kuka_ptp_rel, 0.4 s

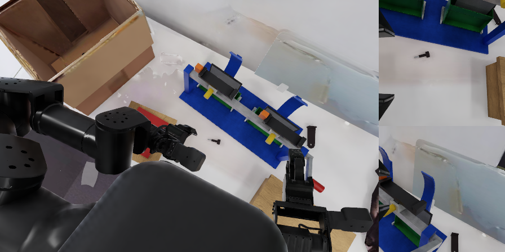R joints 38 -55 23 -154 -91 -33 -50, 320 -195 343, 80 16 -57, -48 -41 -78, 39. L joints -21 53 -74 -150 -5 76 -28, 238 70 207, 22 -38 -90, -97 0 -24, 75. Camera 159 20 966, 17 9 -98, 47 -88 0

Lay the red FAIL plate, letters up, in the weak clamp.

R: PTP_REL {A1 -3.68, A2 -2.45, A3 -0.16, A4 1.04, A5 -2.42, A6 6.16, A7 1.29}
R: GRIP(39.6)
L: PTP_REL {A1 7.73, A2 3.16, A3 -2.39, A4 -0.71, A5 -7.67, A6 0.82, A7 5.31}
L: GRIP(87.0)
